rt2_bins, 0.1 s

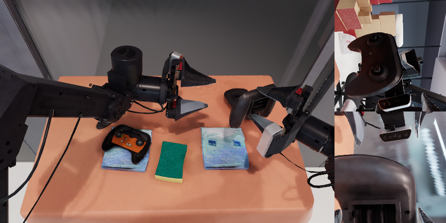R 337 -206 199, 70 71 -9, 20 -7 98, 69. L 355 -87 207, -6 -100 -7, -6 -7 100, 82. Camera -38 -1 649, 62 0 -79, 0 -100 0

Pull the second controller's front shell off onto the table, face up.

0 125 126 129 128 123 132 169 129 123 128 127 130 126 0
